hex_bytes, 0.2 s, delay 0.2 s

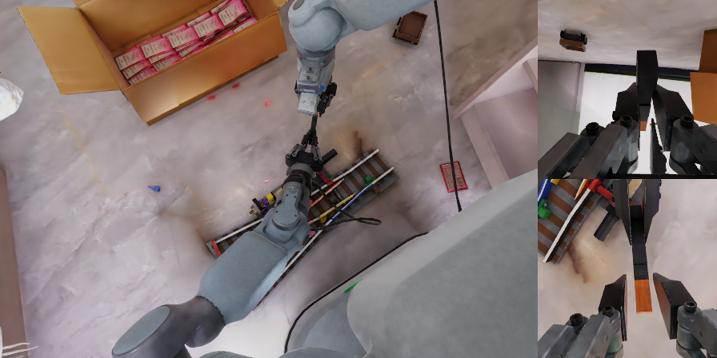R 116 891 397, 10 98 -16, -96 14 23, 23. L 112 931 360, 26 38 89, -96 14 23, 12. Camera 1089, 0 97 25, 100 0 0

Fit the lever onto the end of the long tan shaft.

80180483A800800800C56800800800800800800FFF
